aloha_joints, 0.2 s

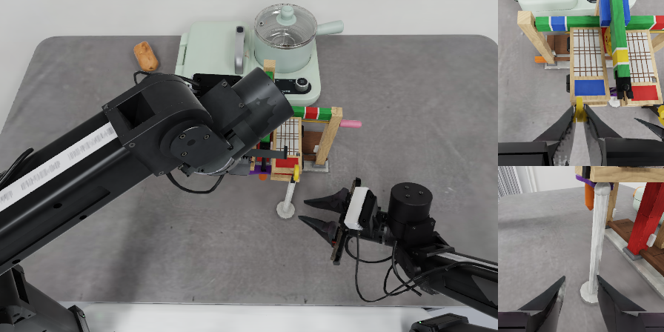R joints 12 75 13 35 -54 -23, 244 -110 84, 35 88 -32, 93 -37 -2, 32. L joints -57 98 109 -79 -22 -47, 268 36 260, 49 -6 -87, -8 -100 2, 6. Camera -2 -1 702, 49 1 -87, 1 -100 0
[-0.990, 1.713, 1.899, -1.377, -0.386, -0.829, 0.06, 0.203, 1.310, 0.234, 0.604, -0.945, -0.400, 0.35]

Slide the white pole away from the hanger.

[-0.990, 1.713, 1.899, -1.377, -0.386, -0.829, 0.00, 0.111, 1.524, 0.284, 0.778, -1.093, -0.449, 0.35]
